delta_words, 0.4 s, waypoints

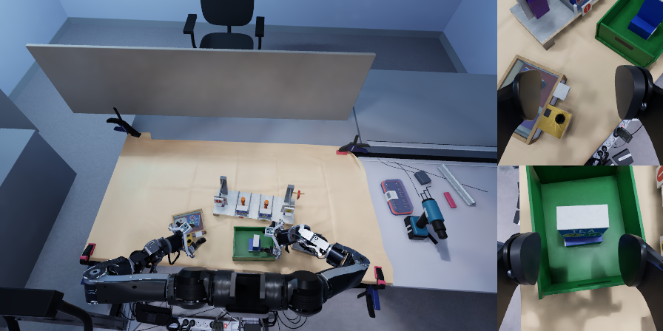R 77 1156 389, -72 68 12, 16 0 99, 71. L -195 1092 398, 65 53 55, 64 0 -77, 69. Camera 1255, 1 83 55, 100 -1 0

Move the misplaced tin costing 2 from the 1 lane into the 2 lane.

R left 30 down 31 away 8 ccw 1 open 1 L right 0 tipaway 0 open 1
